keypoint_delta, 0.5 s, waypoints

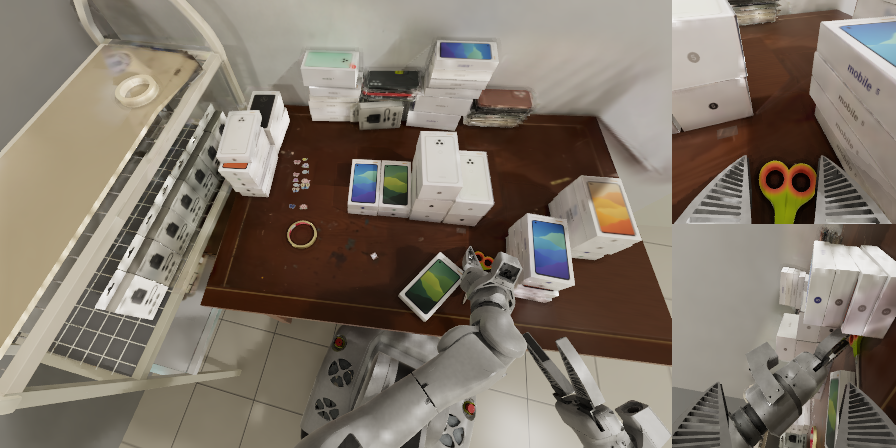R 374 626 32, -37 -10 92, 8 99 14, 119. L 352 737 246, 36 63 69, 89 0 -46, 68. Base. Camera 756, -6 90 44, 100 7 0

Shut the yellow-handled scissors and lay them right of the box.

R500500500500495499501504500 L482446479509499494504499503
